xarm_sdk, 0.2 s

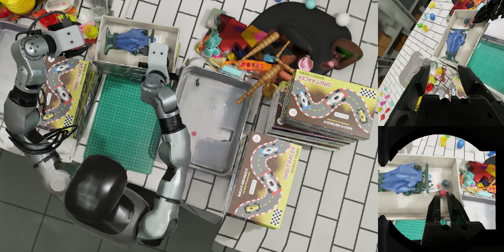R 429 48 170, 70 21 -68, 28 -96 -1, 12. L 368 247 276, 63 -29 -72, -70 -61 -37, 54. Camera 143 -160 1256, 13 5 -99, 41 -91 0
right.set_servo_cartesian([429.1, 48.5, 169.8, -179.4, -47.0, 15.6])
right.set_gripper_position(123)
left.set_servo_cartesian([368.1, 246.6, 275.8, -152.6, -36.0, -65.8])
left.set_gripper_position(566)

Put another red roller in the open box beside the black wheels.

right.set_servo_cartesian([430.1, 50.2, 175.0, -180.0, -48.0, 16.5])
right.set_gripper_position(279)
left.set_servo_cartesian([367.9, 246.6, 275.8, -152.6, -36.0, -65.8])
left.set_gripper_position(568)
